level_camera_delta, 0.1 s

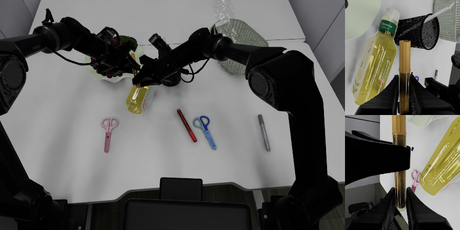R -96 554 470, -83 54 -12, 52 84 17, 14. L -113 551 522, 64 74 18, 74 -67 11, 14. Camera 697, 1 84 54, 100 -1 0

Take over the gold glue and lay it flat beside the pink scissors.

R500500500500500500522 L500500499500500500486
